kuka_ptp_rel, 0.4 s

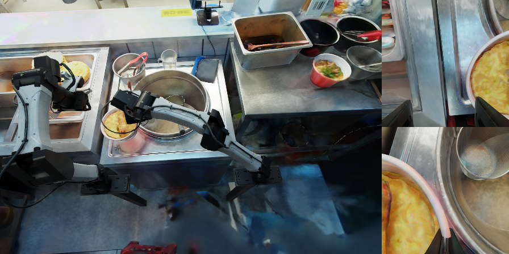R joints 68 145 149 -66 15 49, 263 189 225, 41 33 -85, 30 -93 -21, 4. L joints 11 77 86 -84 3 13, 255 377 324, 27 -1 -96, -5 -100 -1, 53. Camera -188 -34 968, 46 -2 -89, -6 -100 -1

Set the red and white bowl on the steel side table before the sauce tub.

R: PTP_REL {A1 0.03, A2 0.27, A3 0.49, A4 -0.22, A5 0.01, A6 0.02}
R: GRIP(0.0)
L: GRIP(53.9)
